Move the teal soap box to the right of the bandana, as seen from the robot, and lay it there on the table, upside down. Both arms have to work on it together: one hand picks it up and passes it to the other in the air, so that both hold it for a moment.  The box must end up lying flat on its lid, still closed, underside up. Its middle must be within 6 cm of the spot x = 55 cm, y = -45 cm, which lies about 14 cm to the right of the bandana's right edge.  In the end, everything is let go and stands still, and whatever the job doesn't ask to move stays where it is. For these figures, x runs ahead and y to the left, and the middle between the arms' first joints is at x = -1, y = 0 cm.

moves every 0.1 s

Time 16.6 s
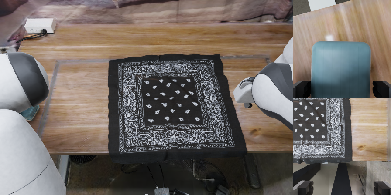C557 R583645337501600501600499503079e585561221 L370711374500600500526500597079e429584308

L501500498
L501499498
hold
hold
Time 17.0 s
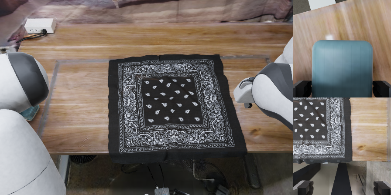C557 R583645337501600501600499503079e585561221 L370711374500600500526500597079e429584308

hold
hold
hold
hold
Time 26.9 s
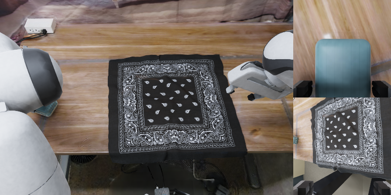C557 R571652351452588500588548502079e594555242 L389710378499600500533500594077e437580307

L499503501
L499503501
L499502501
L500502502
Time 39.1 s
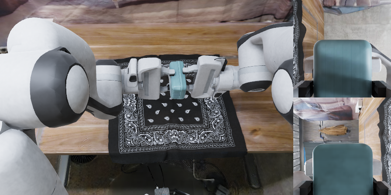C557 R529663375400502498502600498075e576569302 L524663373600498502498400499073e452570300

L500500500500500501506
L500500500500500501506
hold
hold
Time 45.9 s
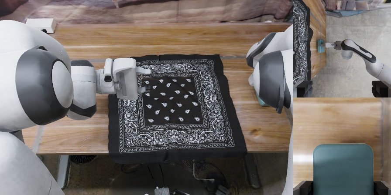C557 R630709394500600499600500501075e579584318 L504663373600499502499400500077e446569298

R504521505
R504521506
R504521506
R500500500500500500500
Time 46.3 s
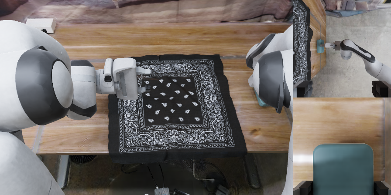C557 R630710394500600499600500501075e580585319 L504663373600499502499400500077e446569298

hold
hold
hold
R500500500500500500514
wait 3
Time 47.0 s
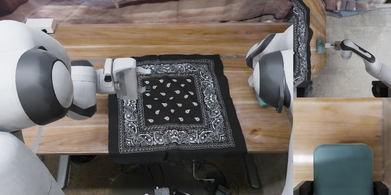C557 R630710394499600499600501501075e580585319 L504663373600499502499400500077e446569298

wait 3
R500499500
R500497500
R500488500
R500480500
R500469499
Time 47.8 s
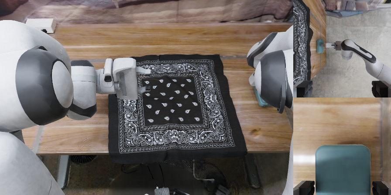C557 R630707395499600500600501501075e580583317 L504663373600499502499400500077e446569298

R500462499
R498460498
R497461498
R496468497
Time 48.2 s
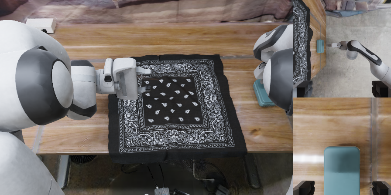C557 R630696395499600500600501502075e580578312 L504663373600499502499400500077e446569298

R496474497
R497483497
R498489497
R499495497
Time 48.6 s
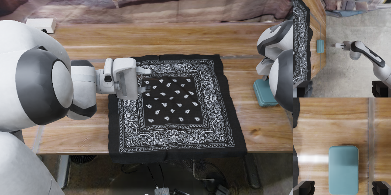C557 R630691395498600500600502502075e581575309 L504663373600499502499400500077e446569298

R499498498
R499499498
hold
hold
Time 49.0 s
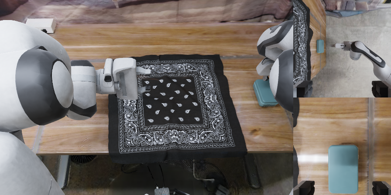C557 R630690394499600500600501502075e580574309 L504663373600499502499400500077e446569298

R499499500
hold
hold
hold
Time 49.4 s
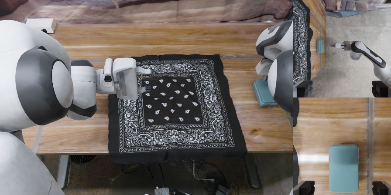C557 R630690394499600499600501501075e580574309 L504663373600499502499400500077e446569298

hold
hold
hold
hold
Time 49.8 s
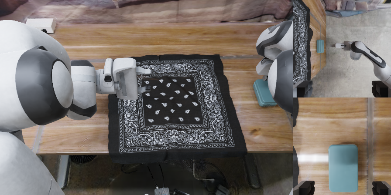C557 R630690394500600499600500501075e580574309 L504663373600499502499400500077e446569298

hold
hold
hold
hold
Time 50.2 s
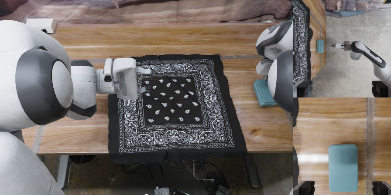C557 R630690394500600499600500501075e580574309 L504663373600499502499400500077e446569298

hold
hold
hold
hold
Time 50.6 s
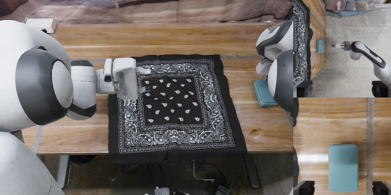C557 R630690394500600499600500501075e580574309 L504663373600499502499400500077e446569298

done
